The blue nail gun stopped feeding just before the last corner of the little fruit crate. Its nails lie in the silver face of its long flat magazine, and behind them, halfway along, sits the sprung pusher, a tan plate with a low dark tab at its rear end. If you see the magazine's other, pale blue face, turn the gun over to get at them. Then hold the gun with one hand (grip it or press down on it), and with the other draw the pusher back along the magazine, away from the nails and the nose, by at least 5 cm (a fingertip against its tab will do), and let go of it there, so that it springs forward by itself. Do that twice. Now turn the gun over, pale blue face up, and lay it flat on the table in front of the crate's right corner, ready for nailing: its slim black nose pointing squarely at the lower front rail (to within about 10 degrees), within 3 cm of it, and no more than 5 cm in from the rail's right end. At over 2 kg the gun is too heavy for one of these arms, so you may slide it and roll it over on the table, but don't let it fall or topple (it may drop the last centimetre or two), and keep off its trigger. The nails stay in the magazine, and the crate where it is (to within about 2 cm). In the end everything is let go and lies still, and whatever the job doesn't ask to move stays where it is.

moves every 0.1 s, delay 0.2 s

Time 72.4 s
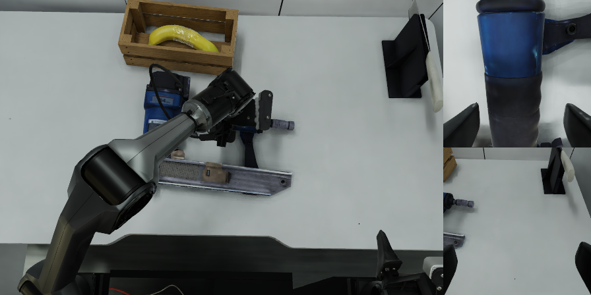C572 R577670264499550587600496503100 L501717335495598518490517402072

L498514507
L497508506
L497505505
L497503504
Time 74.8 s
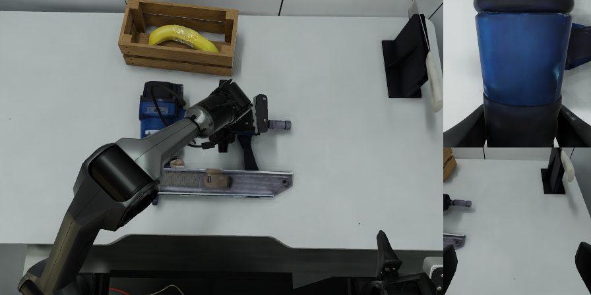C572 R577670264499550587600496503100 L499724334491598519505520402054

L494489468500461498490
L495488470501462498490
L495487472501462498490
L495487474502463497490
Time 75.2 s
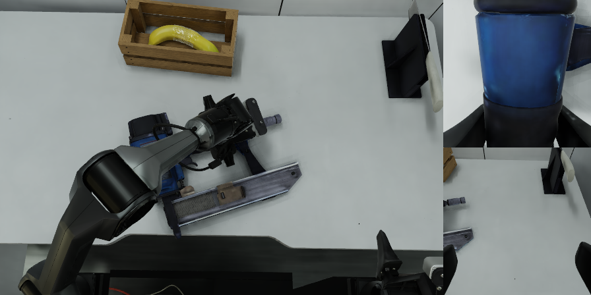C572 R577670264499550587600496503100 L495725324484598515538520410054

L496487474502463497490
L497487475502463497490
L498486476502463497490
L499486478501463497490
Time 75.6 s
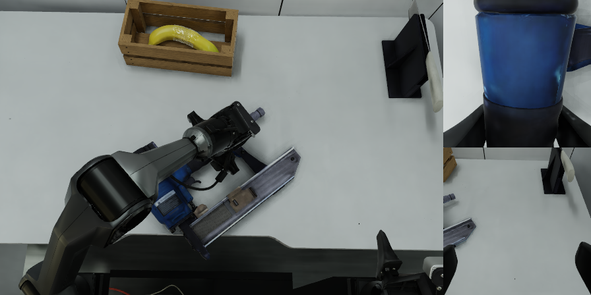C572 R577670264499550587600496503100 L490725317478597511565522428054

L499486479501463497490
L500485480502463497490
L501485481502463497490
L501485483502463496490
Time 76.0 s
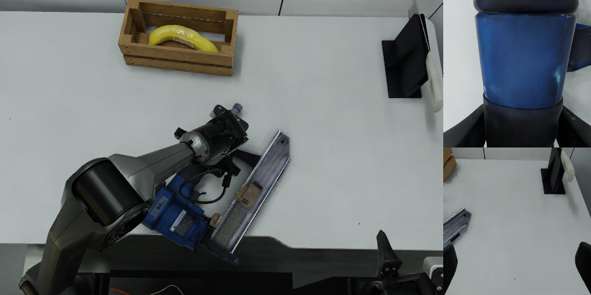C572 R577670264499550587600496503100 L487725310474597504585524453054

L502485485503463496490
L503486487503464495490
L504487488503463495490
L504487491503462495490
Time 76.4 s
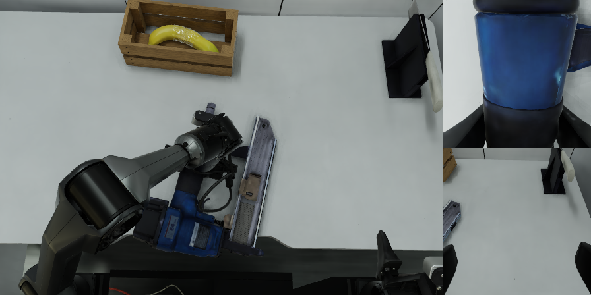C572 R577670264499550587600496503100 L483724305472596496595527484054

L504487495504462495490
L503486500505462495490
L501485506507461496490
L500484512508459497490
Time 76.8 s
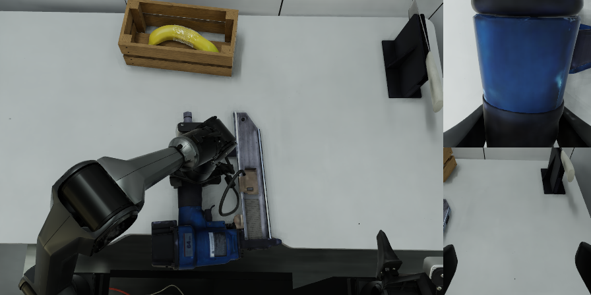C572 R577670264499550587600496503100 L481725297474595486595528513054

L500484515509457497490
L501484519510455497490
L501485522511454497490
L501485525511454497490
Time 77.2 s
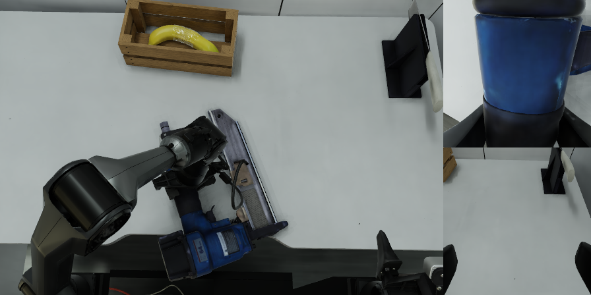C572 R577670264499550587600496503100 L478724293476594477587532538054

L502486527512454496490
L502486525511457496490
L502485521508460497490
L503486523508463496490
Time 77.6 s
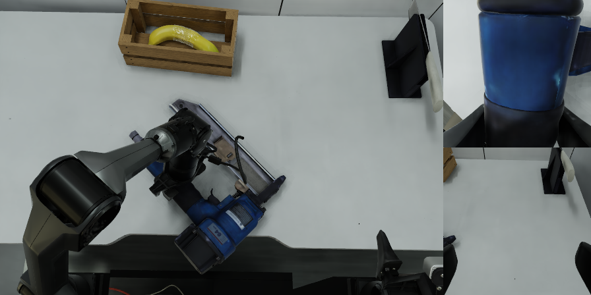C572 R577670264499550587600496503100 L475724295483595474563531571054

L503486525509462496490
L502486526509462496490
L502486528509461497490
L503486530510464497490
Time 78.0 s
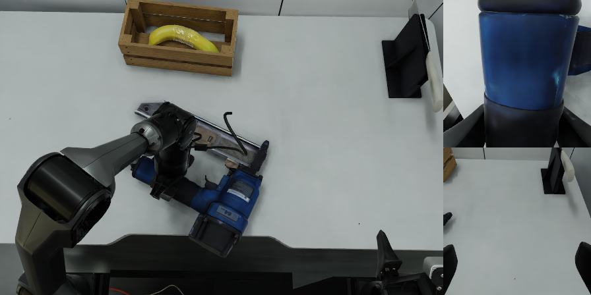C572 R577670264499550587600496503100 L473724295489595469536532588054

L503486530510467497490
L504487530510473497490
L505487529510478497490
L507490528510485496490
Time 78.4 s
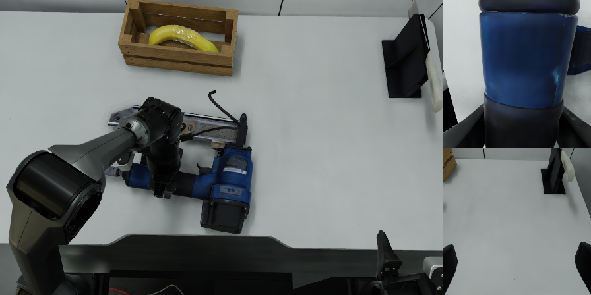C572 R577670264499550587600496503100 L471723297496595468508532594054

L507493526510491496490
L508496526510495496490
L508499525510497496490
L508498525510496496490
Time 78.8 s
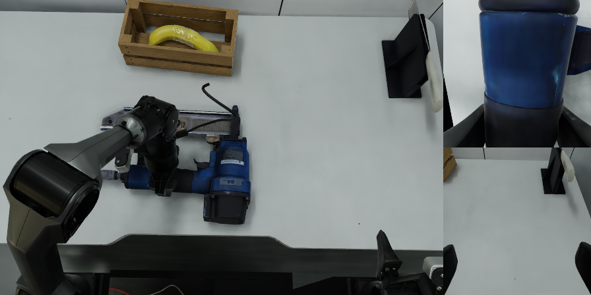C572 R577670264499550587600496503100 L471724298498595468501532595054

L508497524510495497490
L508496523510494497490
L508495523509494497490
L508495523509494497490
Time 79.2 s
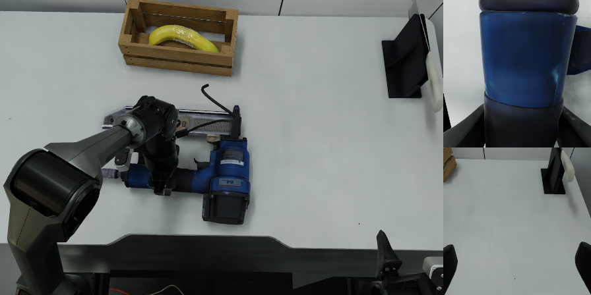C572 R577670264499550587600496503100 L470724298498595468503532595054

L508495523509494497490
L508495522509494497490
L508495521509494498490
L508495521509494498490
L508495520508494497490
L507495519508495497490
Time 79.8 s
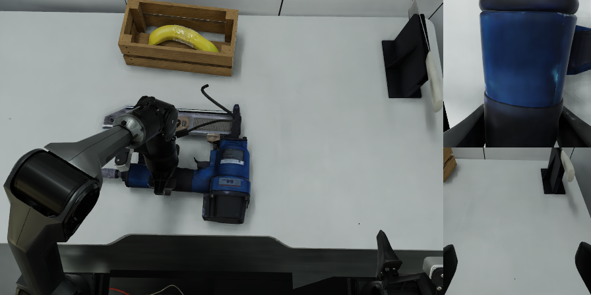C572 R577670264499550587600496503100 L471724299499595469503531595054

L506495517506496498490
L505494514505497498490
L504495510504498499490
L502496507503499499490
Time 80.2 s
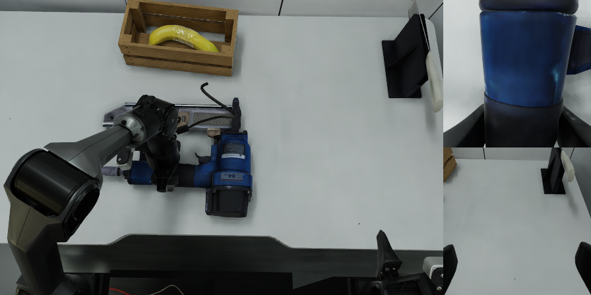C572 R577670264499550587600496503100 L472725302500596473500527596054

L501496505
L501497503
L501497502
L500497502
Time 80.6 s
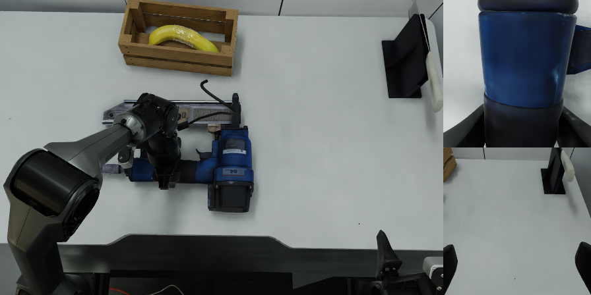C572 R577670264499550587600496503100 L472724303501597475499525597054

L500498501
L500498501
hold
hold
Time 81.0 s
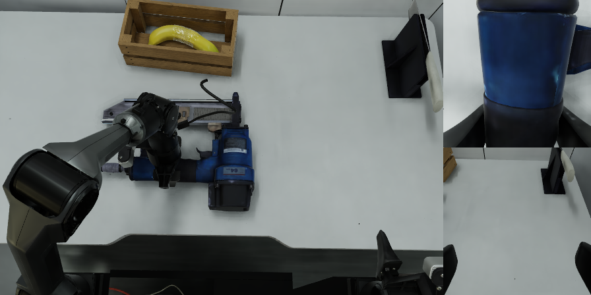C572 R577670264499550587600496503100 L473724304502597476499524597054

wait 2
R498494503498497499471 L500500500500500500524
R497488506495494497471 L500500500500500500524
R493479513491488494484 L499501499499500500518
R490473519489485492500 L495511484494504503500
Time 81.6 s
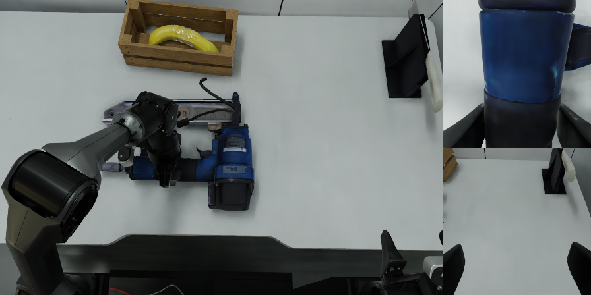C572 R576669264498551586600496505080 L473722306504598480497520598066

R484471529487481489500 L495512483493505503500
R480472536486479487500 L495512484493505503500
R471477543485476486500 L495502489496504502500
R463482547485475486500 L496490494499503501500
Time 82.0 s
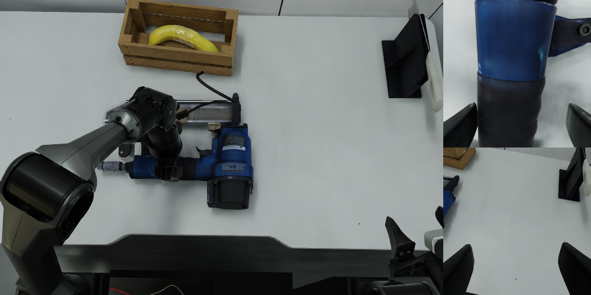C572 R573659271488561578597490523071 L474721308505598482496518598075

R455490547487476485500 L496474504504509499500
R454496547488479484500 L495461511507514498500
R449504544489480485500 L494458518510523499500
R446510541490480485500 L492460521511529500500
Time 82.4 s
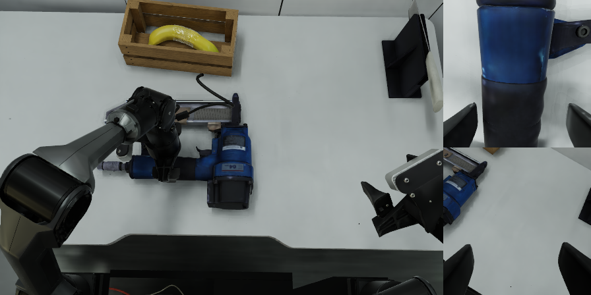C572 R560653287478576561583482552071 L473718308505599484502516599075

R444517535492480485500 L491467521510533502500
R443522531493480485500 L490472520509534503500
R442527525493481486500 L490477519509534504500
R441529521494481487500 L490480519508534505500
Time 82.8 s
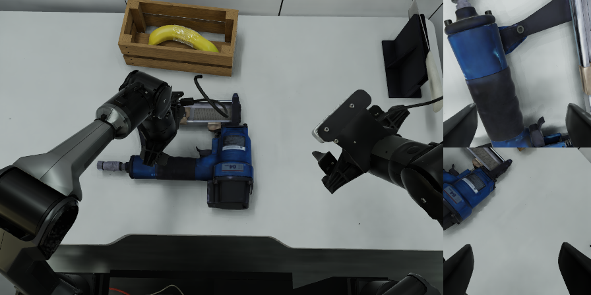C572 R542657301478586546566478572071 L472707316503600495533504594075

R442534515495482487500 L491482519507534507500
R442537511495482487500 L491483519507535508500
R444540506496483487500 L491485518506535509500
R445542503497483487500 L491487518505535509500
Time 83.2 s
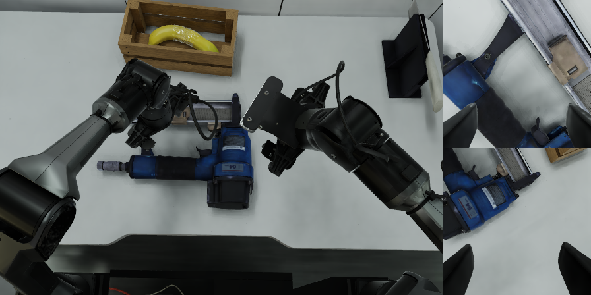C572 R522667308481592535545477586071 L469702323499600505566497575075

R448545498497483487500 L491489518504534510500
R450547495497483488500 L491491518503534511500
R453548491498484488500 L492492516503531511500
R456549489498485489500 L493493515502528511500
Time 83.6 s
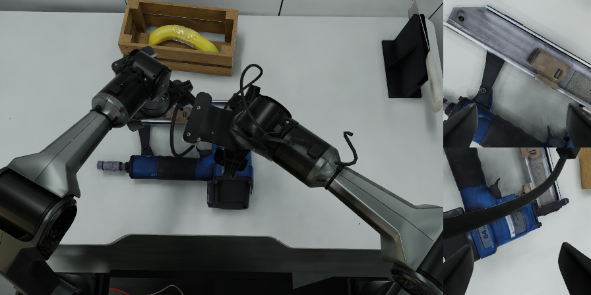C572 R503681309487595527525477594071 L467698329494599513590500544075

R462545488499487490500 L494494512501523509500
R468542488499488491500 L495495510501519508500
R475534489500490493500 L496496506500513506500
R480528491500491494500 L497496504500508504500
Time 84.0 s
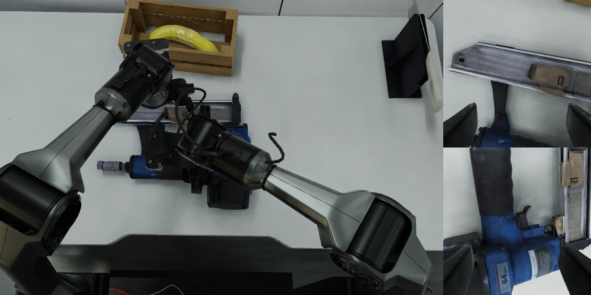C572 R489698305495597522506479597071 L465697334489598519599508514075

R487519494500494496500 L498497502500504502500
R491513497501495497500 L498498500
R496506500501497498500 L498498500
R497503501 L498498500
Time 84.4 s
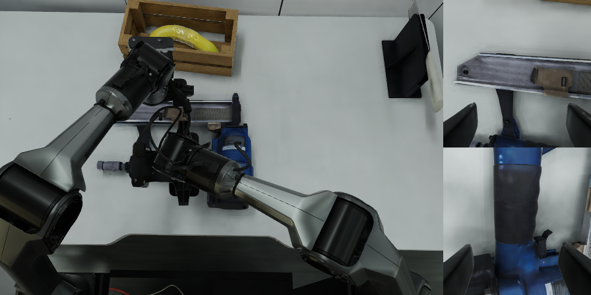C572 R482707302499598520497480598071 L464696336488597521599511505075

R499501502 L498498499
L499498500
L499498500
hold
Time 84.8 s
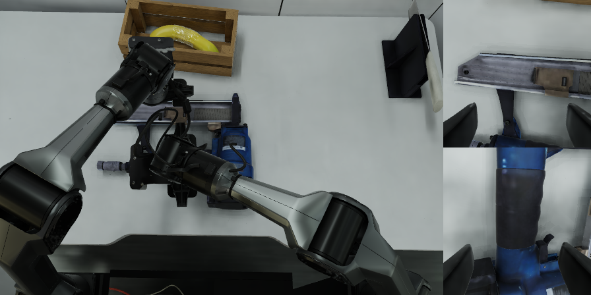C572 R482708301499598520495480598071 L464696336487597520599512505075

hold
hold
hold
hold
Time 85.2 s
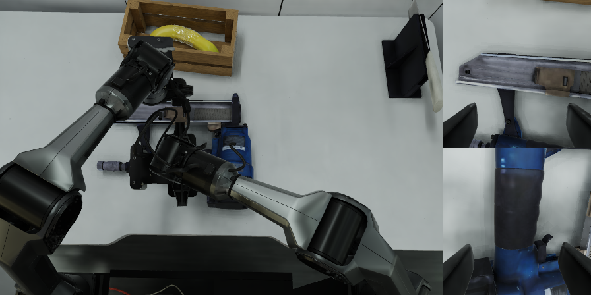C572 R482708302499598521494479598071 L464696336487597520599512505076

hold
R497509502499503499500
R494518504499505497500
R494529506499507496500
R497537507498508496500
R500534506499506497500
